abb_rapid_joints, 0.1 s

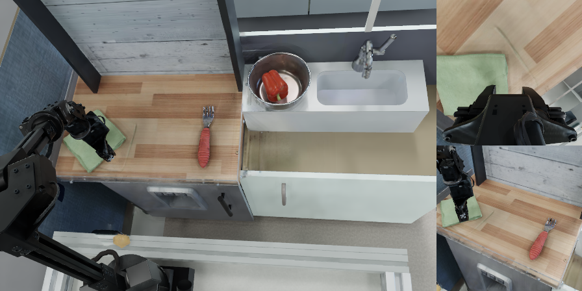R joints 25 8 33 0 45 67, 252 117 41, -1 1 -100, -68 -73 0, 37. Camera -8 -248 704, 37 18 -91, 7 -98 -17
MoveAbsJ [25.4,8.2,33.3,0.3,45.4,66.8], vmax, fine, tool0;
g_MoveTo 37.0;

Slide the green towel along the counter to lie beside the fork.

MoveAbsJ [27.0,9.0,32.8,-0.5,45.0,68.4], vmax, fine, tool0;
g_MoveTo 37.5;
